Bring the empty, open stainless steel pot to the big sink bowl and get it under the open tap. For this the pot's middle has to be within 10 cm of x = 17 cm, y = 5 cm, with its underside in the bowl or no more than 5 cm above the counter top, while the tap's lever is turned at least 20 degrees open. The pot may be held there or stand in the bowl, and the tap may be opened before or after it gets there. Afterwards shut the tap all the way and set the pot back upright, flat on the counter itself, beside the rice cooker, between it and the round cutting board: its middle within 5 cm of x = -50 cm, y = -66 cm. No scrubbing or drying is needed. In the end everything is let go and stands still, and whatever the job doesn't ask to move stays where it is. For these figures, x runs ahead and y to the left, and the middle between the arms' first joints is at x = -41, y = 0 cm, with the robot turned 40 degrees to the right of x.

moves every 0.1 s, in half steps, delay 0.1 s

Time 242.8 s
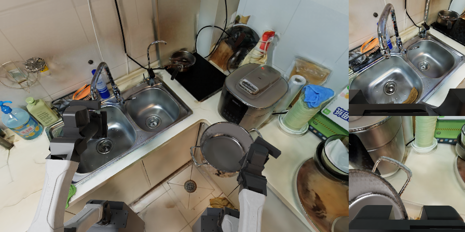C556 R588703329548559565576510436009 L430674353500557582600505497049

R606552430486510513491 L549594610500514539500
R611554456489508515491 L535602615501514549500
R616556480492506518491 L523608615502514557500
R619548514494502518491 L508612613502514564500
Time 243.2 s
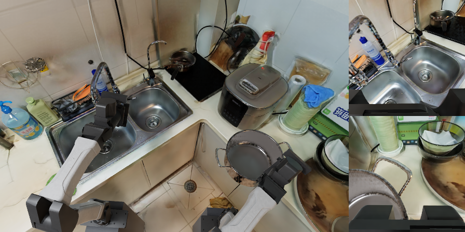C556 R612706316561561551560506421009 L441685375499550586597521489049

R625532540501502514491 L497616612504512569500
R617522569505500512491 L490616605503512571500
R607524579505500512491 L486616599500510572500
R586530575504500514491 L487606582496510567500
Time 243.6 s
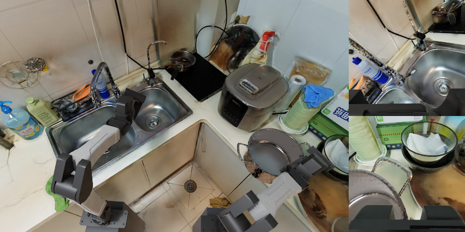C556 R636709322563563545554505416009 L444699399491539592587548488049

R571536569504500514491 L488592572497510561500
R548536556502498513491 L495558560499508550500
R534532552502496513491 L498532555502508540500
R516528540502496513491 L499508541504506528500
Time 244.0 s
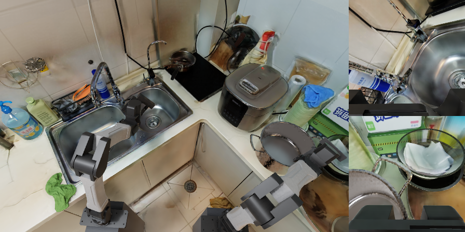C556 R651711331565563543551506414009 L442716411485536592571569484049

R505524531503496511491 L502500529504504521500
R493522519503494511491 L500498516501502514500
R491524516503494511491 L501500510501502510500
R489524515503492511491 L502498508500502507500
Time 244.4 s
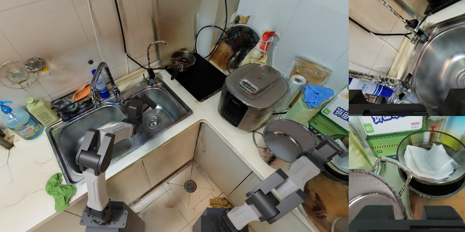C556 R654712334565563543550507414009 L442716415484533593564575485049

R489524515501492510491 L501502505
R488522512500492512491 L502504504
R488522512500492512491 L502504504
R487520511501492510491 L502502504
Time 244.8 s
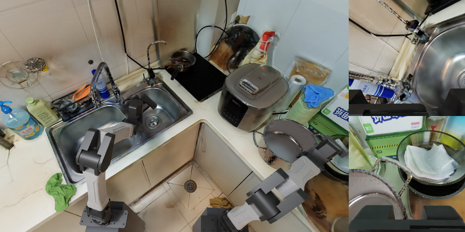C556 R654712334565563542550507414009 L442716415484532593563576485049

R488516509502494508491
R489510507503494506491
R491506504
R495504501
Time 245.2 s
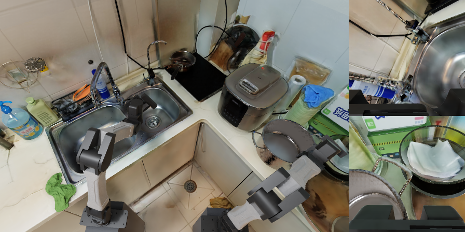C556 R653714335561565545552509415009 L442716415484532593562577485049

R498504499
hold
R502502497
R500502496
R499510497 L497506517
R501516498 L495512532
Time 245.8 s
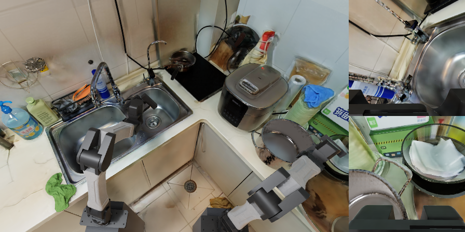C556 R652714336560565546553510416009 L442716416484532593562577484049

R499528497 L488520553
R499538495 L482526566
R493550492 L477528575
R485562486494502506491 L473526577
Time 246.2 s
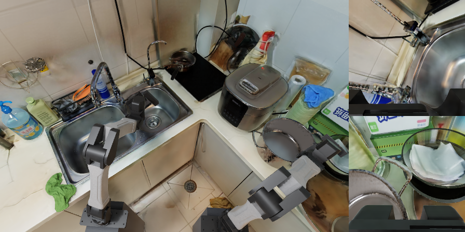C556 R655714337562562547553510416009 L442719424483532593562577485048

R481568484493502508491 L480520562
R481566484493502508491 L485514549
R483556485494502506491 L489508531499504497470
R485548486494502506491 L491504520499504497470
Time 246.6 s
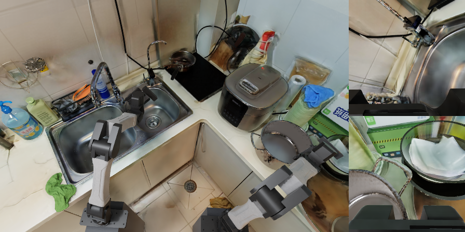C556 R654720337562563547553510416009 L440723434482532593562577485041

R485544486494502506491 L488498516492502493484
R486542487495502504491 L485494517488502488500
R485542486495502504491 L479492525484502479500
R483542485494502506491 L472486532483500474500
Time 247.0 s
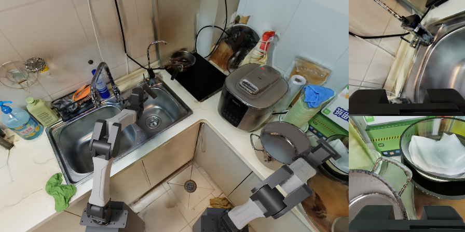C556 R655722337562563547553510416009 L440722436483539591561576479017

R483540485494502506491 L468482539484500472500
R483538485494502506491 L466478543487498471500
R485534486494502506491 L467484541494500478500
R485532486495502504491 L469492537500500484500
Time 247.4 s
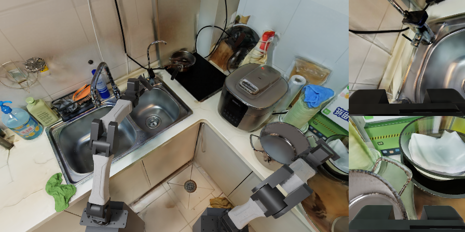C556 R654723337562563547553510416009 L436720441487552585569566470017

R485530486495502504491 L475502527502500489500
R485530486495502504491 L478506522502500492500
R485522486494502506537 L478502515501498494500
R490512489495500504537 L478500510501498494500
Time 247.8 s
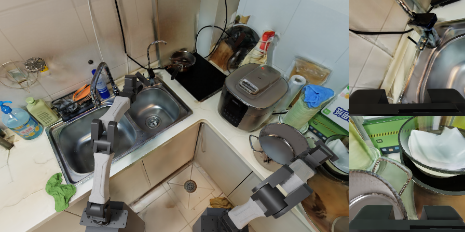C556 R654725337561564547553511416012 L435720445490552585571564469018

R491508488494500503531 L483498502
R493508480487500499509 L487498495
R498502476484500495500 L490500489502496497532
R499500474482498494500 L494502483500496496532
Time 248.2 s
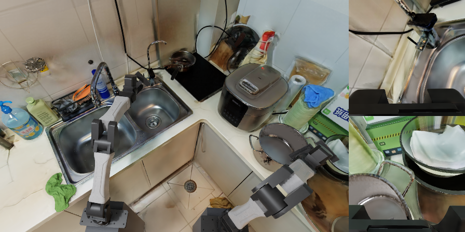C556 R653724339560563550551518416046 L435720445490552585571564469024

R499492474481498496500 L494500475498498496519
R501484475481498496500 L492488474
R506460478483498493500 L493460464505496496500
R508442479484498491500 L496434451507496495500
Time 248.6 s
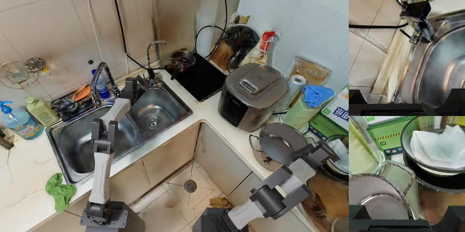C556 R652722338558564550551518416046 L434726443490555583571563467051

R503426474484498491500 L502410434510496494500
R499422469483500490500 L508402423512498495500
R488424461483500490500 L512408419510498494500
R480430456483500490500 L512422419507498495500
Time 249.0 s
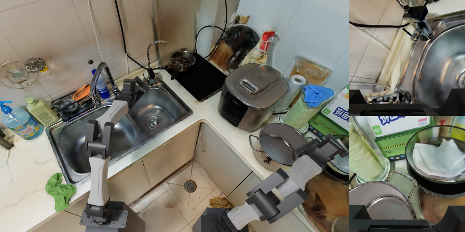C556 R650709338558564550551518416046 L435718433490554583571563468051

R477448452482500492500 L508442431505496496500
R479460453482500492500 L505456440505496496500
R487482458482500492500 L500468456505496496500
R493496461481500493500 L498474464505496496500
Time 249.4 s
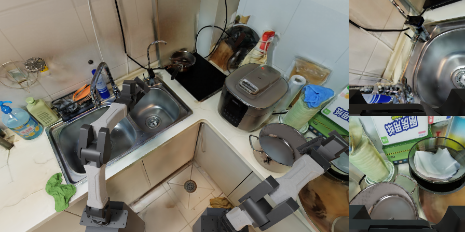C556 R646697335559562551552518416046 L437711425490553584571563468051

R500508465480500495500 L496476475505498496500
R503516467479500497500 L496476479505498496500
R505516471480500495500 L496474484505498496500
R505516471480500495500 L496474484505498496500
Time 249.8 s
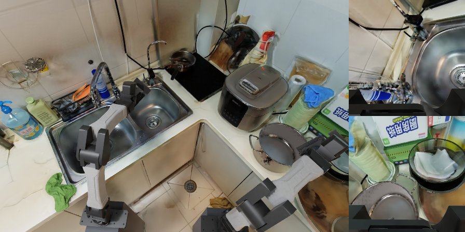C556 R644695334560562551552518416046 L437711423490554584571563469051

R505516471480500495500 L496474484505498496500
R505516471480500495500 L496474484505498496500
R508512475482498494500 L496476486505498496500
R509508480485498494500 L498486492
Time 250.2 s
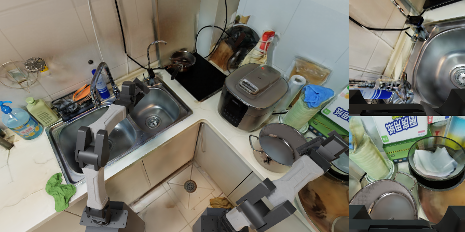C556 R644696333559564549552517416046 L437709421490553584572563470051

R506506485490498494500
R505504491493500496500 L498508499
R503504495 L498510499
R501504498 L499506502
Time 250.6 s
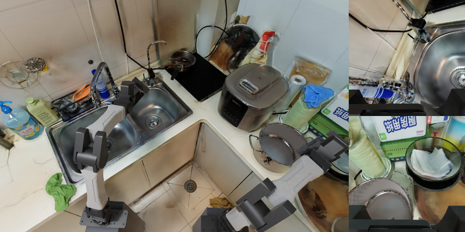C556 R645697331560565546553511416046 L437707421490551585573562471051

L499506502
L499506502
R497504501 L499506502
L499506502
L500506500
L500506500
L500504500
L500506500
L500504500
L500504500
L500504500
L500504500
L500504500
L502504501
L502504501
L500504500
hold
L500504500
L502504501
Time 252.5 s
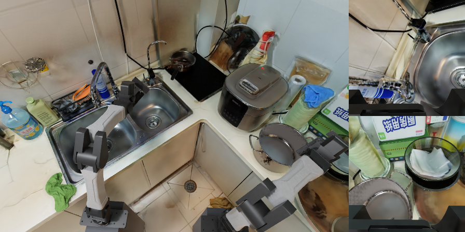C556 R645697331561565546553510416046 L437707421490551585573562471051

hold
hold
hold
hold
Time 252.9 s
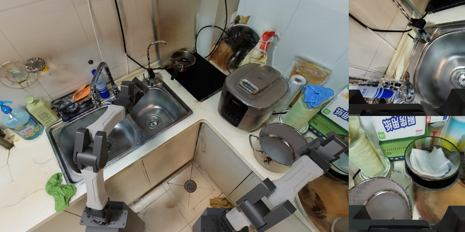C556 R645697331561565546553510416046 L437707421490551585573562471051

done
